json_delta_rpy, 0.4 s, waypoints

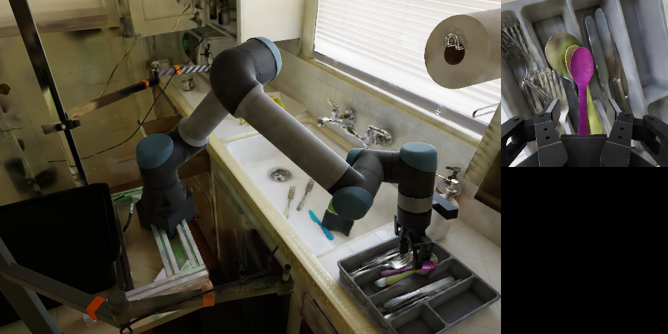R 53 -778 260, -11 -21 -97, -81 -54 21, 55. Camera -634 -672 942, 72 38 -58, 46 -89 0

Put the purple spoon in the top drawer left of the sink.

{"arm": {"position": {"x": 0.1, "y": 1.0, "z": -3.1}, "rotation": {"roll": 0.3, "pitch": 0.0, "yaw": 0.1}, "grip": 0.65}}
